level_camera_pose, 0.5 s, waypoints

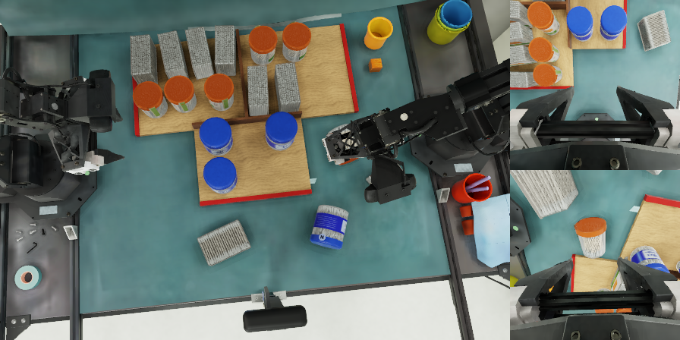R 197 788 233, 0 98 19, -95 5 -30, 66. L -258 684 211, 40 92 4, 10 -1 -99, 66. Camera 930, -1 98 21, 100 1 0
R549697308500598519405505470066 L436671303540592504510499401066

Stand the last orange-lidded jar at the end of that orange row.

R550708308507594533409520463067 L436671303540592504510499401067
